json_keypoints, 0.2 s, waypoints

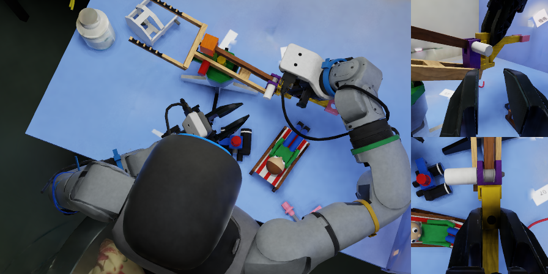R 312 -83 164, 2 50 -87, 100 -6 -1, 14. L 235 -8 149, 75 -65 16, -65 -76 1, 22. Camera -14 -32 1008, 20 8 -98, 36 -93 0
{"right": {"points": [309.8, -142.4, 267.8, 294.8, -81.8, 163.9, 328.5, -83.7, 163.4]}, "left": {"points": [144.9, 69.7, 130.1, 220.7, -23.9, 149.0, 248.5, 8.3, 148.8]}}

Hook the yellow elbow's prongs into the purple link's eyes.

{"right": {"points": [309.2, -143.3, 266.0, 288.0, -81.5, 162.8, 333.4, -84.0, 162.0]}, "left": {"points": [144.8, 69.7, 129.9, 220.7, -23.7, 148.7, 248.3, 8.3, 148.5]}}
